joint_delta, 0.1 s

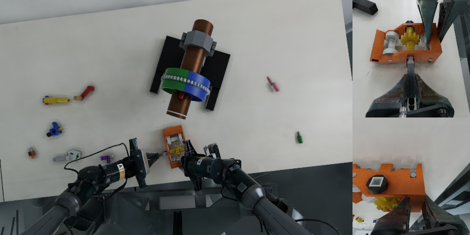R joints 47 100 -38 61 30 72, 146 -22 50, -10 48 -87, -98 -19 0, 18. L joints -28 97 -19 73 -37 -27, 175 74 50, 12 -69 -72, -98 -19 2, 12. Camera 296 -17 696, 2 1 -100, -5 -100 -1

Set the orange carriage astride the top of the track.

R500500500500500500482 L488500499480508513495
